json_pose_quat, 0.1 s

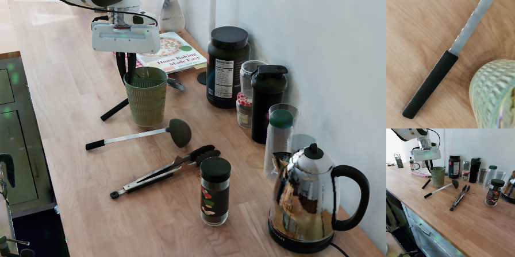R 511 103 139, -9 -26 -96, 73 -68 11, 8. Camera 154 -1156 893, 33 74 -58, 91 -41 0
{"arm": {"position": [0.511, 0.103, 0.139], "rotation": [0.103, 0.911, 0.388, -0.096], "gripper": 0.008}}

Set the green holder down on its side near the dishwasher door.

{"arm": {"position": [0.487, 0.131, 0.209], "rotation": [0.078, 0.895, 0.436, -0.052], "gripper": 0.000}}
